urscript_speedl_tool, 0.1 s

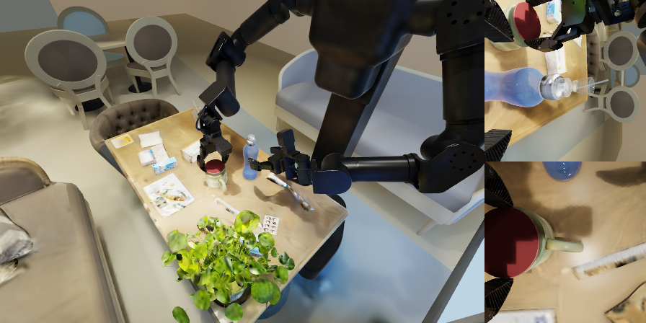R -124 656 657, -1 100 0, -82 -1 -57, 89. L 69 570 640, -53 39 75, 82 0 58, 105. Camera 752, 0 69 72, 100 0 0

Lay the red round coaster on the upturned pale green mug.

speedl(in_tool([0.000, 0.000, 0.000, 0.00, 0.00, 0.00]), a=5) # right
rq_move(65) # right
speedl(in_tool([0.005, 0.011, 0.055, 0.00, 0.00, 0.00]), a=5) # left
rq_move(0) # left
